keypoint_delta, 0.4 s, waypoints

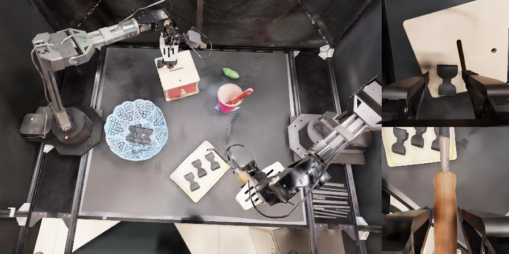R 187 761 79, -5 99 15, 78 -6 62, 29. L -80 834 571, -2 100 -2, 6 -2 -100, 50. Camera 964, 0 94 33, 100 0 0

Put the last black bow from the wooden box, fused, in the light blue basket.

R500500500523498518477502482 L502491498507502499507500508
